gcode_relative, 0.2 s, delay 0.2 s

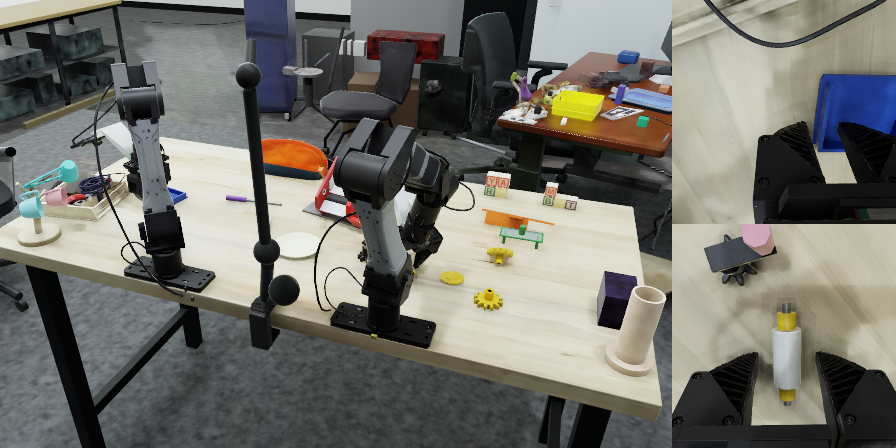R 203 -233 15, 21 26 -94, 78 -63 0, 55. L 269 486 29, 0 2 -100, 98 -18 0, 31. Camera -879 -484 740, 81 31 -49, 36 -93 0

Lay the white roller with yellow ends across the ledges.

T1 G91 G1 X0.0 Y0.0 Z0.0 A0.0 B0.0 C0.0 S54.4
T2 G91 G1 X0.0 Y0.3 Z1.0 A0.0 B0.0 C0.0 S32.0
